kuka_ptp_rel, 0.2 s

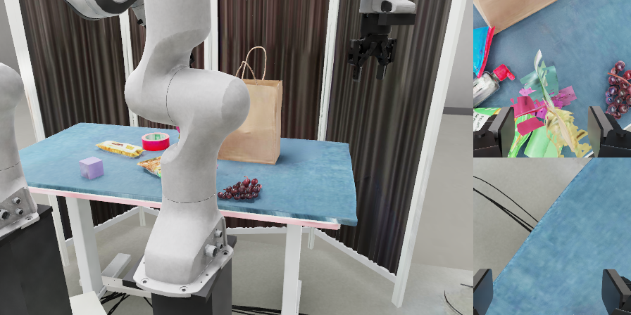R joints -13 -3 -25 -116 -1 113 56, 418 -592 327, -1 1 -100, -65 76 1, 70. L joints -14 -34 -36 -149 -28 143 -46, 311 -113 329, 31 -28 -91, -51 -86 9, 47. Camera -652 -537 504, 89 26 -37, 28 -96 0

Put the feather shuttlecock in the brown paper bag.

R: GRIP(70.2)
L: PTP_REL {A1 2.24, A2 -0.38, A3 -5.95, A4 -0.86, A5 0.22, A6 0.12, A7 -8.45}
L: GRIP(47.3)
